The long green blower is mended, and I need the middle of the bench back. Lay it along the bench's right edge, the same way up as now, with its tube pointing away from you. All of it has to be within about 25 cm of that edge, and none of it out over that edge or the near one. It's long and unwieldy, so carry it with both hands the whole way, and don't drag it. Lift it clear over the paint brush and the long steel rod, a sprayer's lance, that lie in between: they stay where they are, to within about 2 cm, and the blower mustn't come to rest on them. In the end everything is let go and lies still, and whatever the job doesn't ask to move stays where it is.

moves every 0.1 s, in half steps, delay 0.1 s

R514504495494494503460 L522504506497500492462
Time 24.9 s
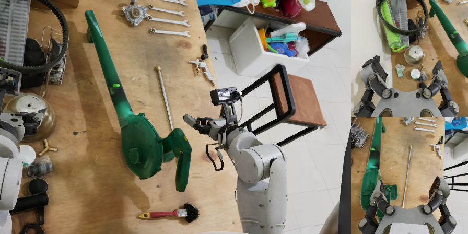C554 R594666350473559576593497536121e630662233 L475661328495559581600503505121e489657206

R527508490487490507460 L543508514495498484462
R547508486483490507464 L562510522494498475475
R548510480481486508483 L568514524492498473493
R548508484483488507494 L562512522494500475500
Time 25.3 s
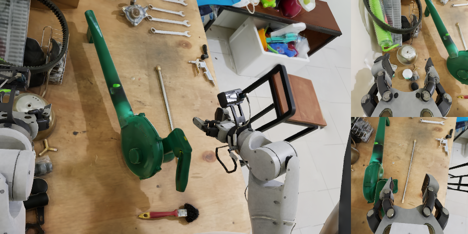C554 R598668347462564567590507544076e634661234 L483664331501562578599490507084e493658211

R540510476483488507500e564480506 L562516522494500475500
R531512465481486508500e576474499 L564520522492498473500
R533518465482486502500 L562518520492498475500
R522516462482486504500 L560520520494498475500
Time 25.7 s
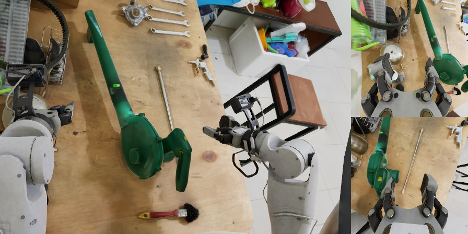C554 R605670340450569552583520553073e646657236 L497668335512565575595471510083e500658217

R510514455479486508500e559470493 L566524522492498473500e516498518
R508512459481488506500e567464492 L560524520492498475500e507498517
R506514456482486504500 L558522519494500477500
R494514453481484506500 L560528520492498475500
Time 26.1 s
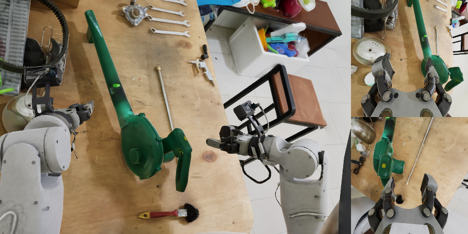C554 R605671332442572538576532557073e655652235 L508672339522566572589457513083e504658220

R494512459483486507500e548468500 L558526519494498475500
R488508459481486508500e556460505 L558528519494498475500e503498514
R488514453477484506500 L558532519492498473500e497498516
R486512459481484506500 L553532517492500477500
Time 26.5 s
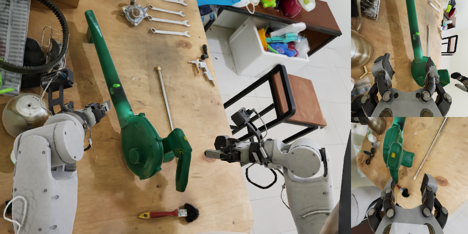C554 R602673322432571519566546560073e663646236 L522679343534564569578440517083e508657223

R483508466483486507500e537466513 L549530517492498479500
R483504470486488505500e545458516 L543526516494498479500
R493510471488490501500 L537522511495498484500e489500509
R492508477490492503500 L529518511497498488500e479502508
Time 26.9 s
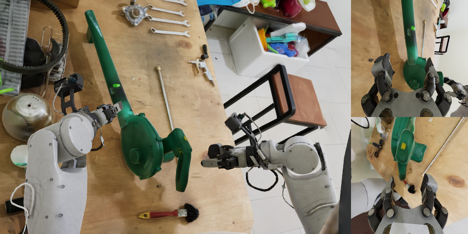C554 R598674316428569507558554560073e668641238 L530683346542561567569431521083e511656226

R492506481492492503500e529466513 L522518506497502492500
R493502487494494503500e539456516 L518514506497500492500
R501506486494494499500 L513510507499500492500
R499506488494496499500 L514506505499500494500e484502505
